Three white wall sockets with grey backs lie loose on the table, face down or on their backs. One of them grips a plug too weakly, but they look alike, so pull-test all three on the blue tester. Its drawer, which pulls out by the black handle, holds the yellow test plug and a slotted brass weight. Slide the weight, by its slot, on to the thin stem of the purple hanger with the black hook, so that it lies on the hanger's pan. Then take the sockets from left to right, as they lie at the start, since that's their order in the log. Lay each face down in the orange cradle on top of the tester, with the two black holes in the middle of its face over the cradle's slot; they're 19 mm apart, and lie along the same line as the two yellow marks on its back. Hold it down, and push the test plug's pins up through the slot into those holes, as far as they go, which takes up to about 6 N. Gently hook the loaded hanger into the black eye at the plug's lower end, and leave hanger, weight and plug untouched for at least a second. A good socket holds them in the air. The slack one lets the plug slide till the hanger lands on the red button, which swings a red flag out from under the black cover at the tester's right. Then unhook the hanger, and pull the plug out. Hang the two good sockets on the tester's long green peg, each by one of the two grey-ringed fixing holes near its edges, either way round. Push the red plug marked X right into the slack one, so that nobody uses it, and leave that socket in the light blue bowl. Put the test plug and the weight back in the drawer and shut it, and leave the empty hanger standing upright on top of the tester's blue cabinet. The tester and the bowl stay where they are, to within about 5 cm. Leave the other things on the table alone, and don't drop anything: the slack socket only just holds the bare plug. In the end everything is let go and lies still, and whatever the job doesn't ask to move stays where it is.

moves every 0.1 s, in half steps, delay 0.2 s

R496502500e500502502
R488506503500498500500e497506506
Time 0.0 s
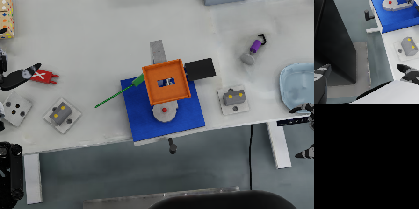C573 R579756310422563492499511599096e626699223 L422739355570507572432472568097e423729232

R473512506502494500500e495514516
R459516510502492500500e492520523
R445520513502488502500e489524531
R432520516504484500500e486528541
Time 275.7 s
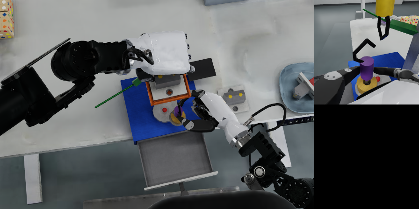C573 R512763323403525503504502600019e602722254 L504719330507598480597498523051e422659279

R490494503 L495516494
R490494503e490510495 L495516494
R490496503502500502490e489510493 L495516494
R488500497 L495516494
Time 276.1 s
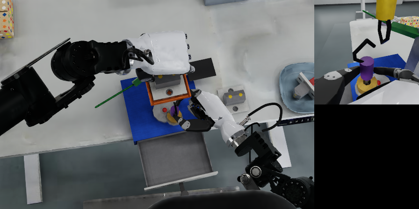C573 R510761324403526504504501600019e601723254 L504719330507598480597498523051e422659279

R488500499 L495516494
R490498501 L495516494
R490496503502498500490 L495516494
R490496503 L495516494
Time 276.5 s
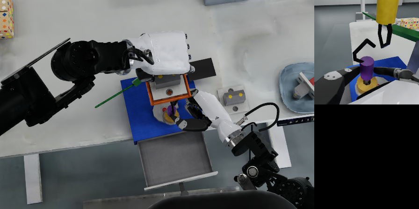C573 R508762323403524503504502600019e599724254 L504719330507598480597498523051e422659279

R488496503 L495516494
R490496501 L495516494
R494498501 L495516494
R498498502 L495516494
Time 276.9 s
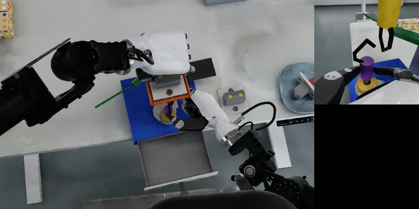C573 R506761324403524503503501600019e598724254 L504719330507598480597498523051e422659279

R498498502 L495516494
R500498504 L495516494
R500498504 L495516494
R498496502 L495516494
L495516494
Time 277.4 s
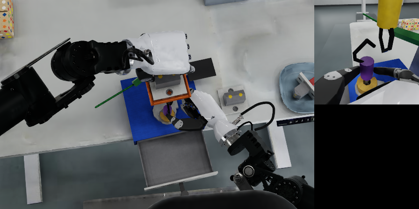C573 R506761324403525503503501600019e598724255 L504719330507598480597498523051e422659279

L495516494
L495516494
L495516494
L495516494
L495516494
L495516494
R499500506 L495516494
R497502512 L495516494
R497502516 L495516494
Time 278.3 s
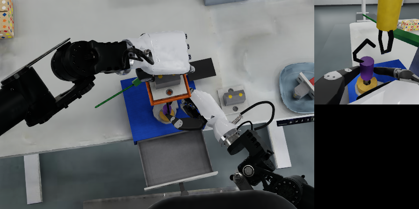C573 R505761324403524503503501600019e597724255 L504719330507598480597498523051e422659279

R497500514502500500490 L495516494
R497500514 L495516494
R497502512 L495516494
R497502510 L495516494
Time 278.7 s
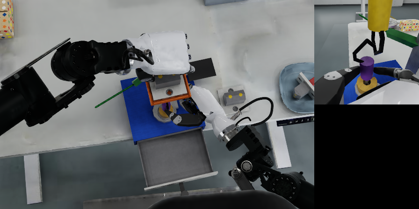C573 R505761327403525503503500600019e596724256 L504719330507598480597498523051e422659279

R497502508 L495516494
R499502510 L495516494
R499502508 L495516494
R500504504 L495516494
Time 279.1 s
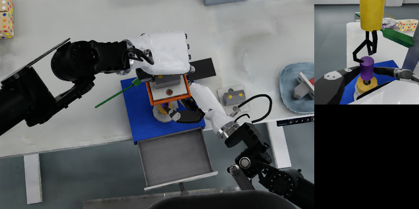C573 R504762329403525503503500600019e595724257 L504719330507598480597498523051e422659279

R500508502 L495516494
R500510502 L495516494
R500510500 L495516494
R498510500 L495516494
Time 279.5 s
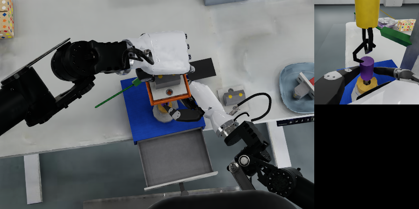C573 R504763330403525504504499600019e594725258 L504719330507598480597498523051e422659279

R500512500 L495516494
R500510498 L495516494
R500506498 L495516494
R500504498 L495516494
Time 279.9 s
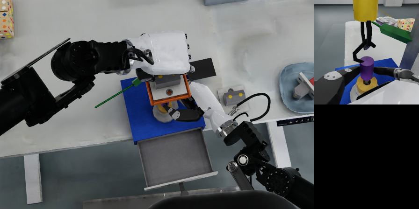C573 R504764330403524504504499600019e593725258 L504719330507598480597498523051e422659279

R500504498 L495516494
R500504498 L495516494
R502504498 L495516494
R502504498 L495516494
L495516494
L495516494
L495516494
L495516494
L495516494
L495516494
L495516494
R500500500500500500540 L495516494
R500500500500500500540 L495516494
R500500500500500500531 L495516494
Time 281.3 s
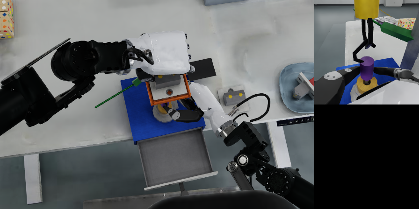C573 R504765330403524503503499600023e593725258 L504719330507598480597498523051e422659279

R500500500500500500511 L495516494
R500500500500500500506 L495516494
L495516492
L495516492
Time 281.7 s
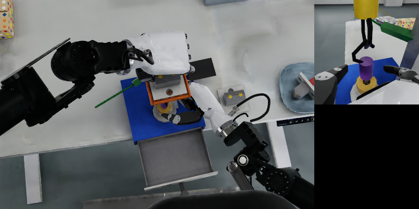C573 R504765330403524503503500600054e593725258 L504719330507598480597498523051e422659279

L495516494
L495516494
L495516494
L495516494
L495516494
L495516494
L495516492
L495516494
L495516494
L495516494
L495516494
L495516492
L495516492
L495516494
L495516494
L495516494
L495516494
L495516494
L495516494
L495516494
L495516492
L495516494
R500500500500500500460 L495516494
R500500500500500500460 L495516494
R500500500500500500472 L495516494
R500500500500500500491 L495516492
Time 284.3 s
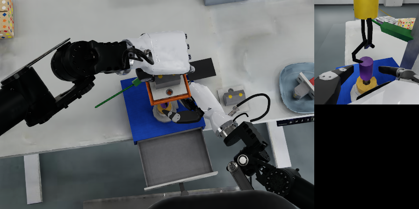C573 R504765330403524503503500600019e593725258 L504719330507598480597498523051e422659279

R500500500500500500491 L495516494
R500500500500500500491 L495516494
R500488500 L495516494
R500476500 L495516494
R501476490 L495516492
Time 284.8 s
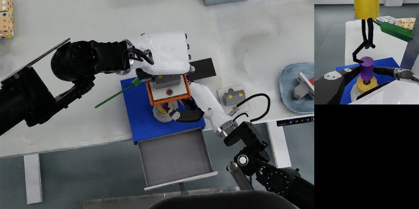C573 R504764330403525503503500600019e593725258 L504719330507598480597498523051e422659279

R504482482 L495516492
R506492476 L495516494
R508498475 L495516494
R518500481 L495516494
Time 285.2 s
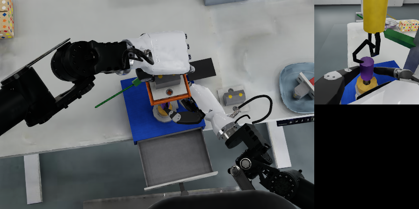C573 R505761326403525503503500600019e596724256 L504719330507598480597498523051e422659279

R525502490502500500490 L495516494
R531504495 L495516494
R531504495 L495516494
R529502494502500500490 L495516492
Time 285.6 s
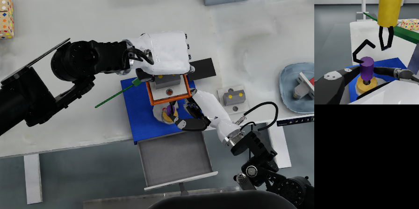C573 R509762323403525503503499600019e600724254 L504719330507598480597498523051e422659279

R522502496 L495516494
R520504502 L495516494
R520506504 L495516494
R520508506 L495516494
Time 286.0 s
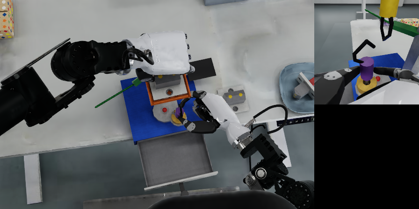C573 R514763323403524503503498600019e602723252 L504719330507598480597498523051e422659279

R516508505 L497516492
R514506505 L495516494
R512506505 L495516494
R512504505 L495516494
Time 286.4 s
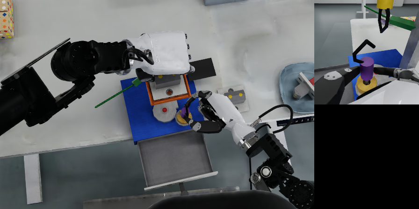C573 R517765323403524503503498600019e603722251 L504719330507598480597498523051e422659279

R510504505 L495516494
R510502505 L495516494
R510502503 L495516492
R508502503 L495516492
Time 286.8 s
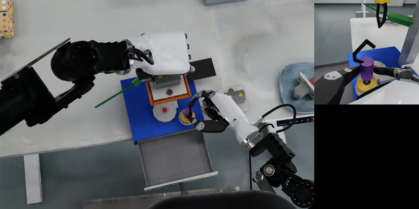C573 R519766324403525503503498600019e604722251 L504719330507598480597498523051e422659279

R508504503 L495516494
R508502505498502502490 L495516494
R508502505 L495516494
R508502503 L495516494
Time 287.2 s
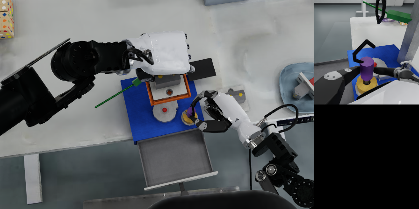C573 R521767324403524503503499600019e604722251 L504719330507598480597498523051e422659279

R508502503 L495516492
R510502505 L495516494
R510502505 L495516494
R506502505 L495516494
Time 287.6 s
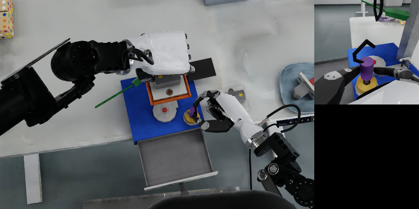C573 R522768325403524503504500600019e604722250 L504719330507598480597498523051e422659279

R502500502 L495516494
L495516494
R498496502 L497516492
R498496502 L497516492
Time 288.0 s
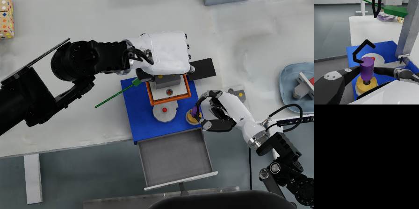C573 R523768325403524504504500600019e604722250 L504719330507598480597498523051e422659279

R498496502 L495516494
L495516494
L495516492
L495516492
L495516494
L495516494
L495516494
L495516492
L495516492
R500502500 L495516494
R500506500 L495516494
R502510500 L495516494
R500512500500500498490 L495516492
R500512498 L495516492
R500510498 L495516494
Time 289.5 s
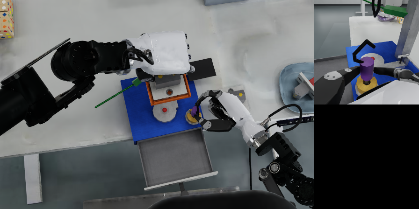C573 R523769325403524504504499600019e604722250 L504719330507598480597498523051e422659279

R500510500 L495516494
R500510498 L495516494
R498506498 L495516492
L495516492
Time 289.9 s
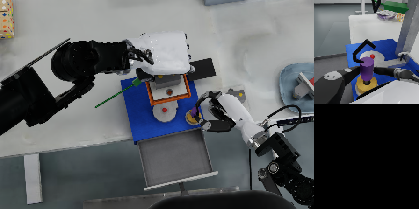C573 R523771325403524504504499600019e603723250 L504719330507598480597498523051e422659279

L495516494
L495516494
L495516494
L495516492
L495516492
L495516494
L495516494
L495516494
L495516494
L495516492
L495516494
R502500500500500498522 L495516494
R502500500500500498522 L495516494
R502500500500500498514 L495516494
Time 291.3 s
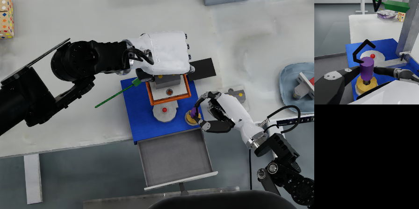C573 R523771325403525504504499600019e603723251 L504719330507598480597498523051e422659279

R500498502500500500505 L495516492
L495516492
L495516494
L495516494
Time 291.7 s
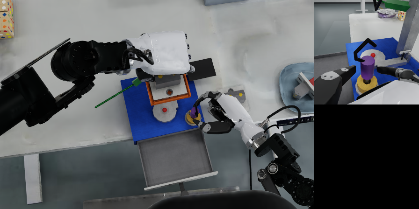C573 R523772325403525504504499600031e603723250 L504719330507598480597498523051e422659279

R512496499 L495516494
R522494498 L495516494
R530494499 L495516494
R528496496 L495516494
R524488500 L495516494
R518480502498496502500 L495516494
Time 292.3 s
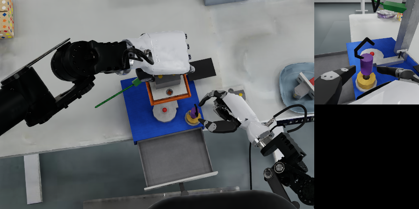C573 R527770325403525504504499600031e605721250 L504719330507598480597498523051e422659279

R516476503 L495516492
R514472505500496500500 L495516492
R514472505500496500500 L495516494
R513474507500496502500 L495516494
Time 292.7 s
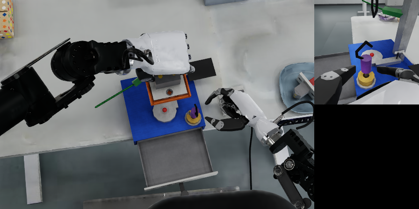C573 R530766325403524501501500600031e609719250 L504719330507598480597498523051e422659279

R504474504500494502505 L495516494
R494472503500494502505 L495516494
R492470503502494504500 L495516494
R492472503502494504500 L495516494
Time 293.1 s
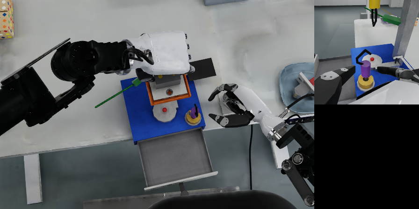C573 R531761326403523498498501600033e611716251 L504719330507598480597498523051e422659279

R490472503502494504500 L495516494
R490470503502494504500 L495516494
R492474503 L495516492
R486478505500496502500 L495516494
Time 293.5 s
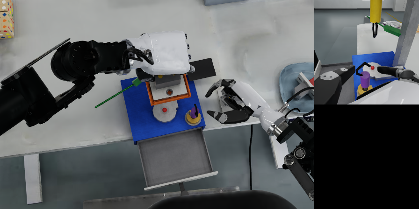C573 R529755327402520493493500600033e612714252 L504719330507598480597498523051e422659279

R480480504500494502500 L495516494
R476478504502494504500 L495516494
R476478504502494504500 L495516494
R474480504500494504500 L495516494
